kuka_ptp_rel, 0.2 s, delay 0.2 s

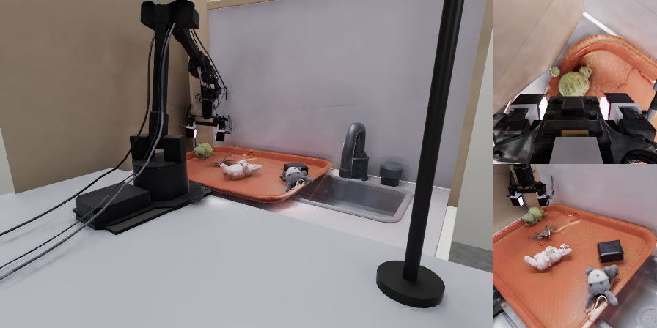R joints 27 17 12 7 63 -12, 292 166 66, -6 8 -99, 58 -81 -10, 57. Camera -368 -502 257, 75 59 -29, 62 -79 -1

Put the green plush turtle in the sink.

PTP_REL {A1 0.02, A2 0.06, A3 0.38, A4 0.04, A5 -0.48, A6 0.11}
